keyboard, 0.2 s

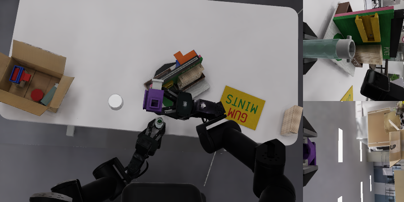R 8 1151 272, -95 -29 13, -13 -1 -99, 48. L 29 1394 231, 47 26 84, 88 0 -48, 28. Camera 1420, 0 97 23, 100 0 0

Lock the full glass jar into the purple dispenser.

R> x45 L> a1 r26 w2 e1 x28
